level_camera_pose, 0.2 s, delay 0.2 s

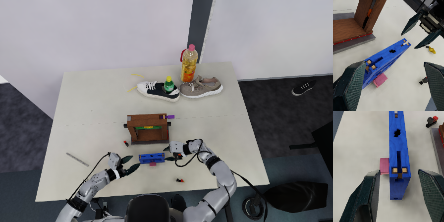R 1 923 255, -86 50 -7, -8 0 100, 38. L -140 882 214, 77 28 57, 63 -45 -63, 60. Camera 1035, 0 88 47, 100 -1 0
R500731314414550493492500600038 L465720304577528557563455437060

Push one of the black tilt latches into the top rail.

R504728314413549493492500600039
